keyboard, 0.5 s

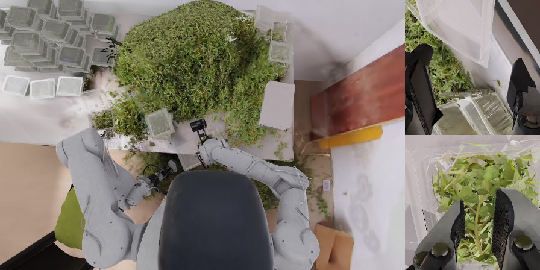R 10 1058 171, -13 94 32, 93 0 36, 20. L -151 1072 55, 61 57 55, -54 81 -25, 49. Camera 1135, -1 98 19, 100 1 0

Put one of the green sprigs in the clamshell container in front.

R> a2 f13 s10 x4
